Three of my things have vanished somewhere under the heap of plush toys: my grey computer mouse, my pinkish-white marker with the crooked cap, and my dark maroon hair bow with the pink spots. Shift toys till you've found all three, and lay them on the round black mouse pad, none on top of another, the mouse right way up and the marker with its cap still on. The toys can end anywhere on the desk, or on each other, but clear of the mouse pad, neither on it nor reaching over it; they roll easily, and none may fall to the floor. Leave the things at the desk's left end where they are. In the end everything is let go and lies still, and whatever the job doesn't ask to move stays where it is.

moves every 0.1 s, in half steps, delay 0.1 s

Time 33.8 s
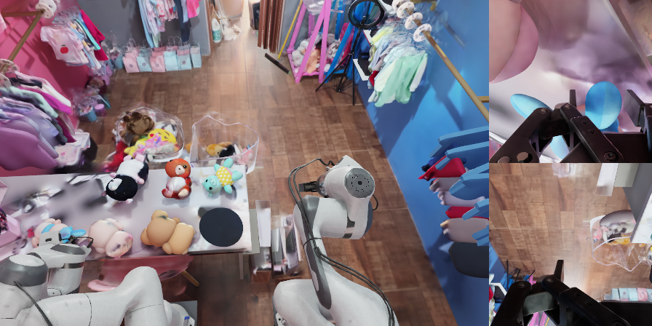C556 R559718370497588548400500494088e550677220 L305812351478587544442525422055e365674273

L493508497
L496506500
L497504501
hold
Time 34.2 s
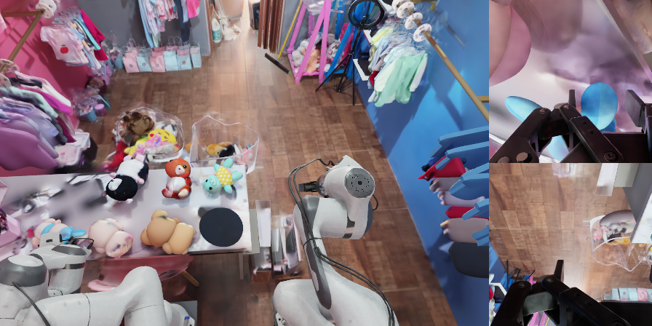C556 R559718370497588548400500494088e550677220 L304814351477587543442523422055e364675273

hold
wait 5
L507482490
L510466482
L519440476
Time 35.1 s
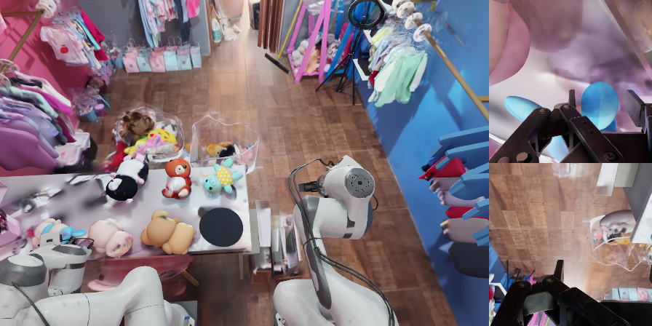C556 R559718370497588548400500494088e550677220 L304813351476587544442523422055e364675272

L531422470
L548412475497498492500
L561412480495496487500
L569418497493492482500
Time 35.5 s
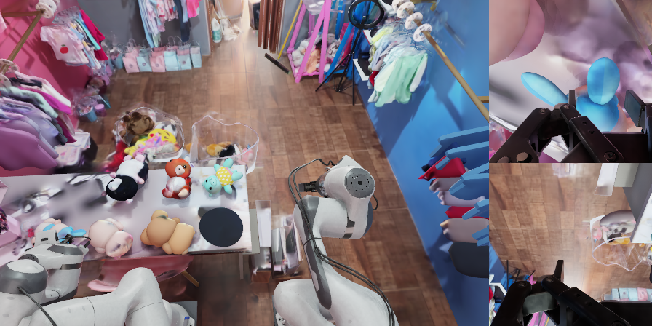C556 R559718370497588548400500494088e550677220 L306801352476585547441526423055e371669269

L572426509491490481500
L573434516492488479500
L574440521492488479500
L571446522492486479500
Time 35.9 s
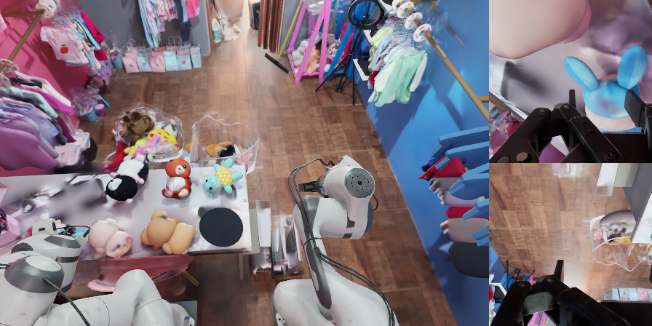C556 R559718370497588548400500494088e550677220 L312791357481586547445530422055e382661269

L571452522492486479500
L572460525492486479500
L573468527490486478500
L574478530490486478500
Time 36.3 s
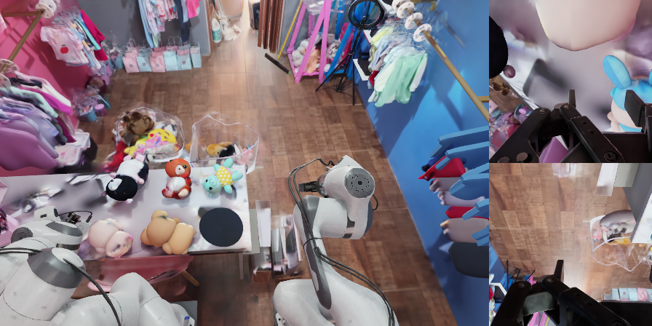C556 R559718370497588548400500494088e550677220 L321781365487588547450535421055e392656272

L573484534492486479500
L572490540492484479505
L571494544494484478505
L571500548494486478500
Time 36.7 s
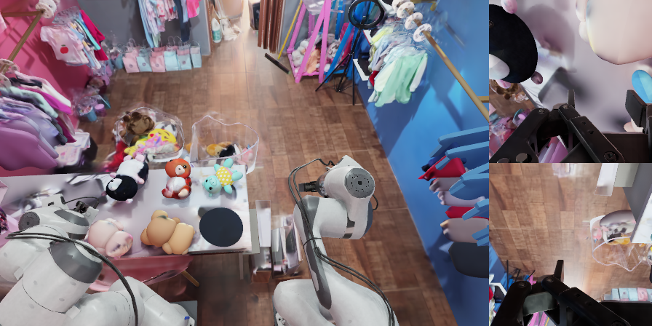C556 R559718370497588548400500494088e550677220 L331776373492589545456537418059e399653276

L570504550494486478500
L570506554494486478500
L573506558496488479500
L573506562495488481500
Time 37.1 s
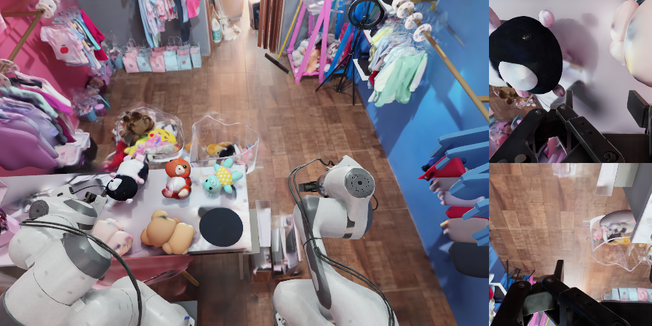C556 R559718370497588548400500494088e550677220 L341775381497589545464541416060e402652280

L572506561495488481500
L568502560493488480500
L566500559493486480500
L565496561493486482500
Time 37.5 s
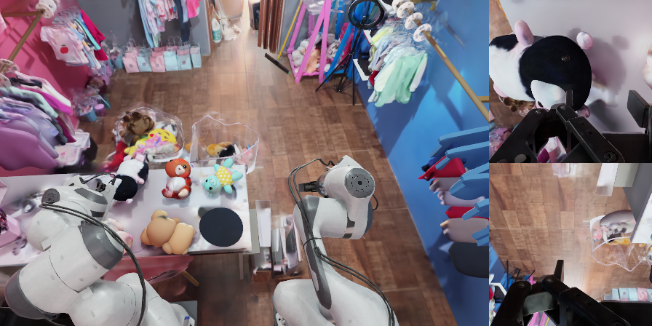C556 R559718370497588548400500494088e550677220 L352775391504589545470544415060e407652288

L563494560495486482500
L563492560494488484500
L564492558495488482500
L548498540495490487500
